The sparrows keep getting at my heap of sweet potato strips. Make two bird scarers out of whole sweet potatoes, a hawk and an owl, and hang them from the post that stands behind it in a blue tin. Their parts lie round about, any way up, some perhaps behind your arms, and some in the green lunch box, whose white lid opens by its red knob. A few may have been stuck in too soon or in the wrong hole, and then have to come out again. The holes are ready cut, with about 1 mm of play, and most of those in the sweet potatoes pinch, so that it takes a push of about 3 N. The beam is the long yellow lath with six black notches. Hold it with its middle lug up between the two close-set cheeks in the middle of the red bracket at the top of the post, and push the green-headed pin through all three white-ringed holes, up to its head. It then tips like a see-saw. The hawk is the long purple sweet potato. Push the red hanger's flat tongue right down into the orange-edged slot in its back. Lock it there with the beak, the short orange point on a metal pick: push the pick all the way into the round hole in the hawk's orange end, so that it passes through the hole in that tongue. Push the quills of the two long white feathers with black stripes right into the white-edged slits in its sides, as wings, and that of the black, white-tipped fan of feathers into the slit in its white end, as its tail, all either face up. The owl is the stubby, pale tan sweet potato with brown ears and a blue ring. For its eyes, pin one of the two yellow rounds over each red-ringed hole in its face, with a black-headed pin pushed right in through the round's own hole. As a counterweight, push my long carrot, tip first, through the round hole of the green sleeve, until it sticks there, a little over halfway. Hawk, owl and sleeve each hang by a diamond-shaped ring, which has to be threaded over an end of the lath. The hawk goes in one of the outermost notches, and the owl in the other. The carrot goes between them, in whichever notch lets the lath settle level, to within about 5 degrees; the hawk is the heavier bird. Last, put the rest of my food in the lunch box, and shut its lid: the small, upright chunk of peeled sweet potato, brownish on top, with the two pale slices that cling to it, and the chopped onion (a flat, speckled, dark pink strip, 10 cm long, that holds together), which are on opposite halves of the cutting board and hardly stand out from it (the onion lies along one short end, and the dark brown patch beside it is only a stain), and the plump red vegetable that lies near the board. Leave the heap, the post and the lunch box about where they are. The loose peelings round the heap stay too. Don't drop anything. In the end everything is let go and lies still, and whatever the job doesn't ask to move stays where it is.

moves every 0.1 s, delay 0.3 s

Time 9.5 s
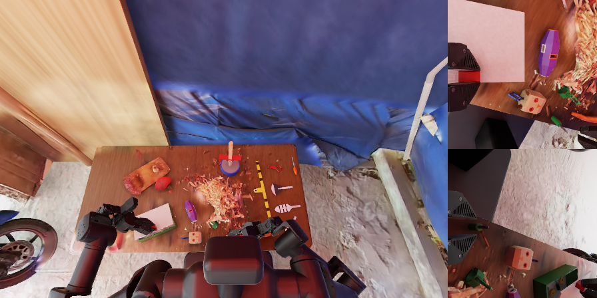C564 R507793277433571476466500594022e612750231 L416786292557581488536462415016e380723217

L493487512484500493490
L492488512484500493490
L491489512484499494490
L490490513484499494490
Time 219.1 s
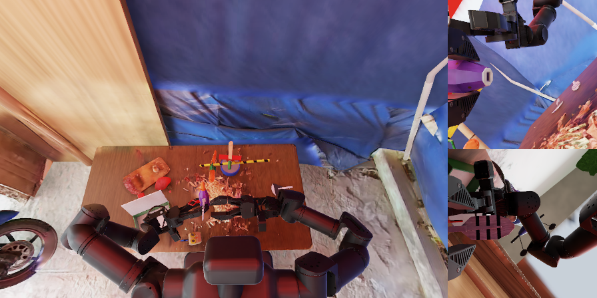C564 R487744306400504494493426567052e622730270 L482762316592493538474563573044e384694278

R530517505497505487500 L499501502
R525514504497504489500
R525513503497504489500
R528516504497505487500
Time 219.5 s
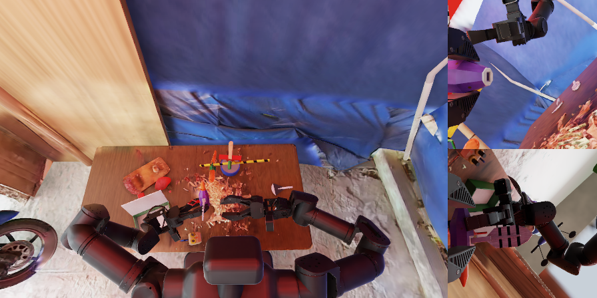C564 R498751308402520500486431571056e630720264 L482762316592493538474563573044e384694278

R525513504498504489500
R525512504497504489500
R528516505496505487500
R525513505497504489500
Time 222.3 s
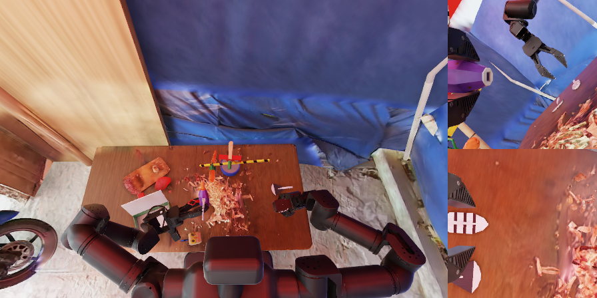C564 R574796320485599505479492598056e638700255 L481762317592493539474563573044e384694278

R510509500498502495500
R508507500498502496500e497512502
R506505500499501497500e498511501
R505505500499501498500
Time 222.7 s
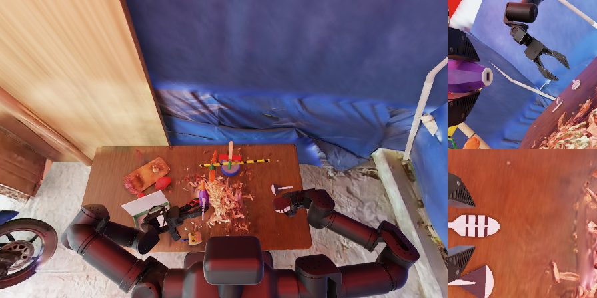C564 R579799320492600502482496598056e637704257 L481762317592493539474563573044e384694278

R505504499499501497500
R504504501
R503504500499500498500
R503503500
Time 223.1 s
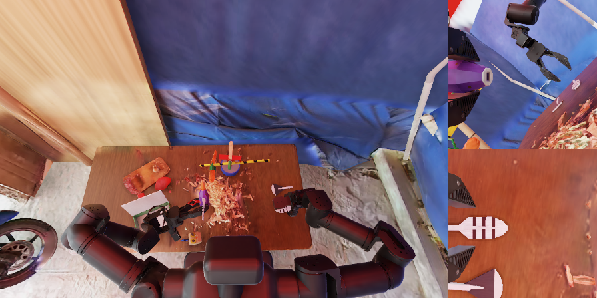C564 R582801321497600501484499599056e636707257 L481762317592493539474563573044e384694278

R500502500
hold
hold
hold
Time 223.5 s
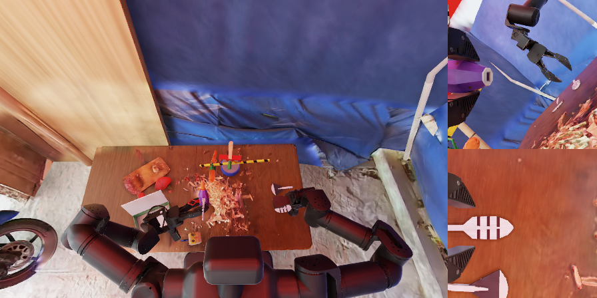C564 R584802321500600500484500599056e636709258 L481762317592493539474563573044e384694278

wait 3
R498503499
R497505500
R497506499
R498506499
R498506499
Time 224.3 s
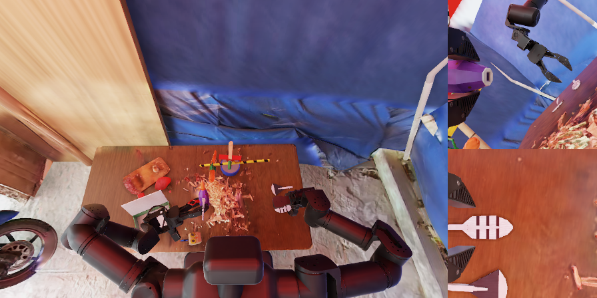C564 R584802321500600500484500599056e636709258 L481762317592493539474563573044e384694278

R498506499
R498506499
R498507499
R498507499
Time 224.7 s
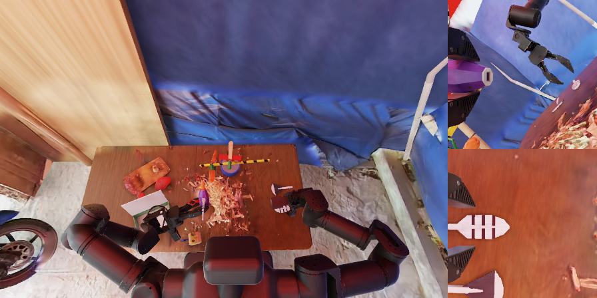C564 R582804321500600500484500599056e635711259 L481762317592493539474563573044e384694278

R498507499
R498507499
R499506499
R500506499
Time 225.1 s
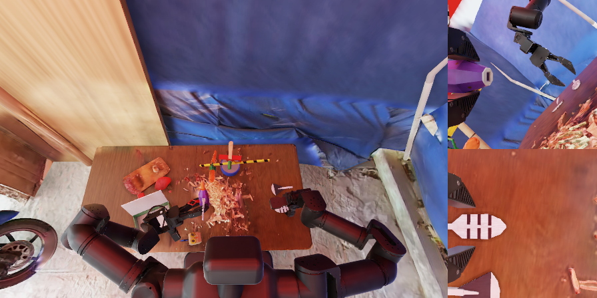C564 R581807321500600500484500599056e634713259 L481762317592493539474563573044e384694278

R500507499
R500507498
R500507498
R500507499
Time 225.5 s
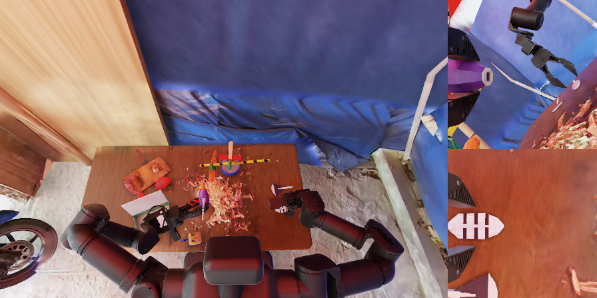C564 R581809321500600500484500599056e634714260 L481762317592493539474563573044e384694278

R500507499
R500505499
R501504499
R500503499
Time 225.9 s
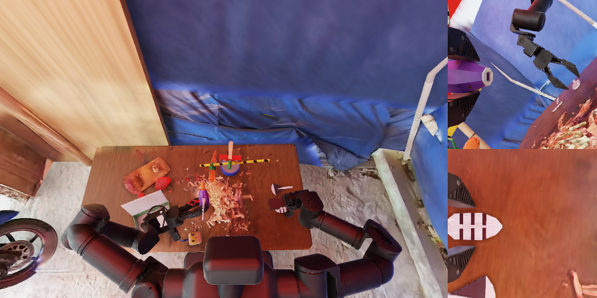C564 R581811321500600500484500599056e633716260 L481762317592493539474563573044e384694278

R501503499
R500503499
R501503499
R500503499
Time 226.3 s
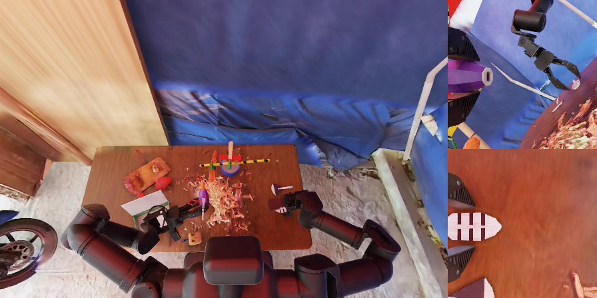C564 R581813321500600500484500599056e633716260 L481762317592493539474563573044e384694278

R501502499
R500502499
R500503499
R500503499
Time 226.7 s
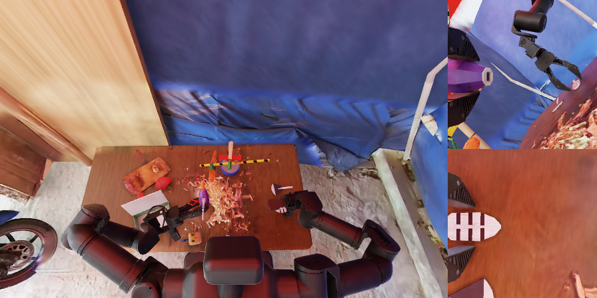C564 R581813321500600500484500599056e633717260 L481762317592493539474563573044e384694278

R501503499
R501503500
R500503499
R500500500
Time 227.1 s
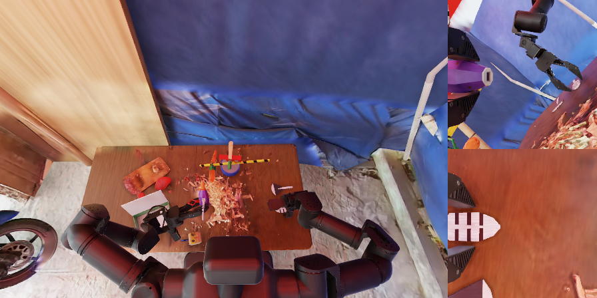C564 R581814321500600500484500599056e633717260 L481762317592493539474563573044e384694278

hold
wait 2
R500499500500500500460
R500497500500500500460
R500497500500500500460
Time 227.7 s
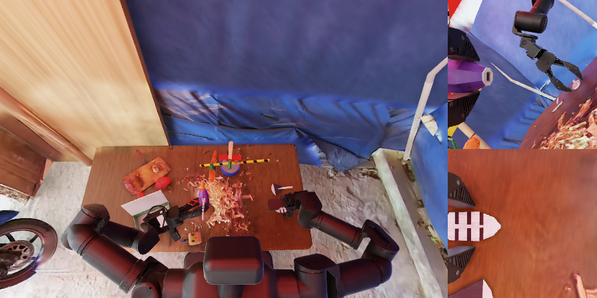C564 R581815321500600500484500599057e633717260 L481762317592493539474563573044e384694278

R501498500500500500460
R501499500500500500460
R501499500500500500460
hold
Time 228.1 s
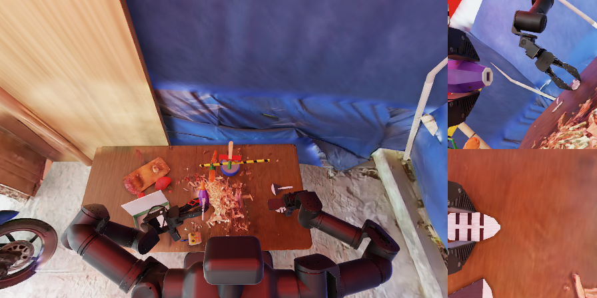C564 R581814321500600500484500599040e633717260 L481762317592493539474563573044e384694278

hold
R500486500501500500490 L501500497494500497490
R499473499502499501490 L502499495488501495490
R495474498504495503490 L503497494485502493490
R492482496506493505490 L502496495485501493490
R488488490507490506490 L502496495486501493490
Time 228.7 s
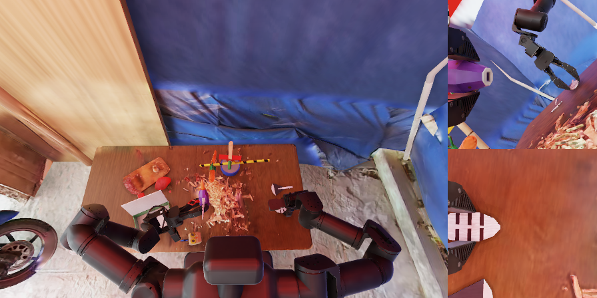C564 R580811320499600500483500599040e634715259 L481763316592494539475568569044e384693278

R486490487508488507490 L502496494486501493490
R485491484509486508490 L502497495486501493490
R486492483509486508490 L503497495486502493490
R487494481508487508490 L504497496487502493490
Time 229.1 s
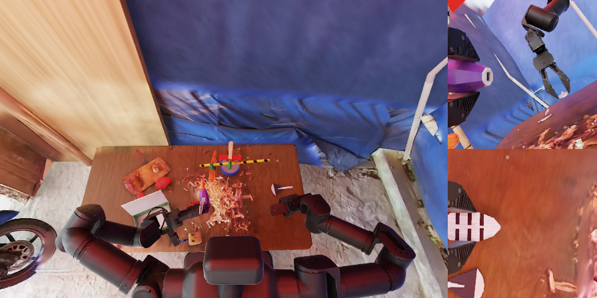C564 R575803319491599510472488595040e637705255 L482762314592494539483584552044e383689276

R486494483508487508490 L505496497487501494490
R486494483508487508490 L505497497487501494490
R485494483509486508490 L506496496487502493490
R486494482509486508490 L507497496486502493490
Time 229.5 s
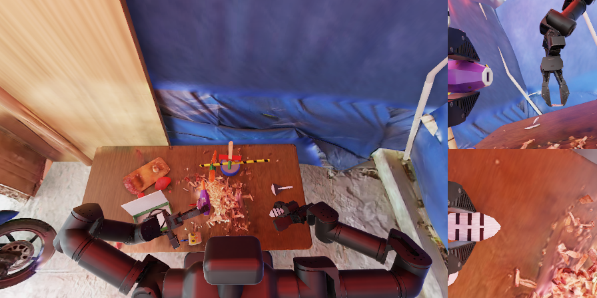C564 R568799314476595521457470585040e639693249 L483762313592494539491594534044e383687275

R486495483508487508490 L507498497485502493490
R487495484508487508490 L507498497485502493490
R486494484509487508490 L507499497485501493490
R487495484509487508490 L508498496485501493490e501504503
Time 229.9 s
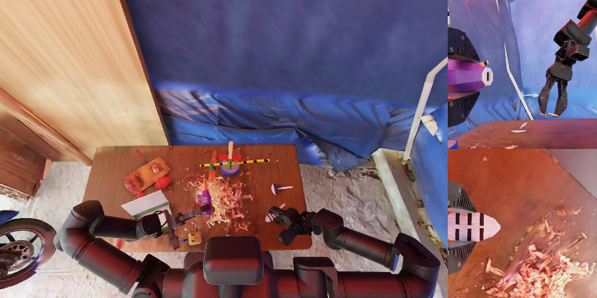C564 R560796309459587528446452569040e640686246 L485761311592494538500599514044e384686277

R486495484508487508490 L508498496485502493490
R486494485508487508490 L507499497486502493490
R484493485509487508490 L507499497486501493490
R484494485509487508490 L508499496485501493490
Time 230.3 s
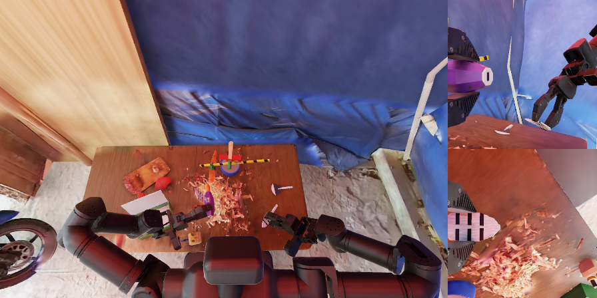C564 R553792303443577530441437550040e639683245 L488760310592495538509599491044e386686279

R483494484509486508490 L508499496484502493490
R483494485509486509490 L508499497485502493490
R483493485509487509490 L508499497485501493490
R483493486509487509490 L508499496485501493490
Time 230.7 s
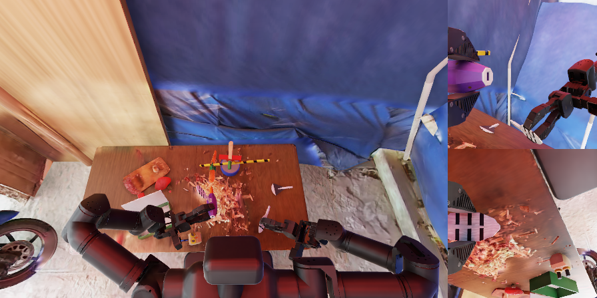C564 R546789298429565528441424528040e640685245 L491759309593494537518594470044e388687282

R483493485509487509490 L509499496485502493490
R483493486509487509490 L509499498485502493490e504512507
R483493486509486508490 L510499498485501493490e504513506
R482492486509486508490 L511499499485501493490
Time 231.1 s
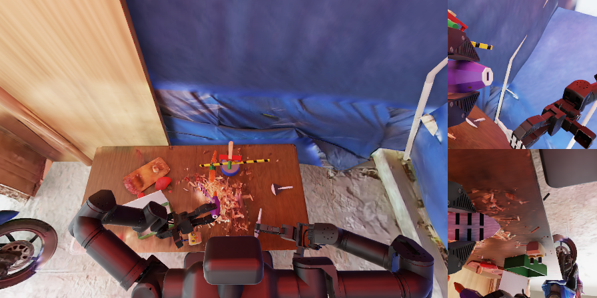C564 R539785292417552521448415505040e640690247 L494758308593494537525583451044e391690286

R482491488510487509490 L513499497484502493490
R482491488510487510490 L513499498484502493490
R482492488510487509490 L513499498485501493490
R484492491509488508490 L514499499485501493490
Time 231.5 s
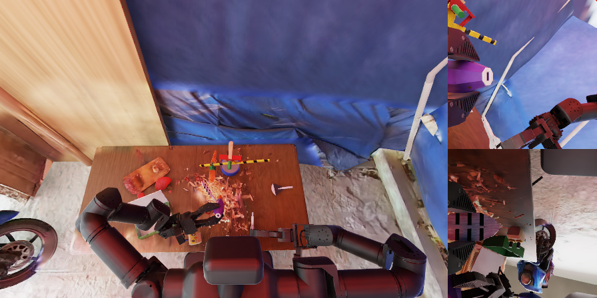C564 R531782286409540509459410484040e639696248 L499758308593494537531568433044e394694290

R485491493508489507490 L515499498484502493490
R489493499506493505490 L519499500485502493490
R493495502504496503490 L522499502486502493490e513516510
R497498502 L515499500491501496490e506511504
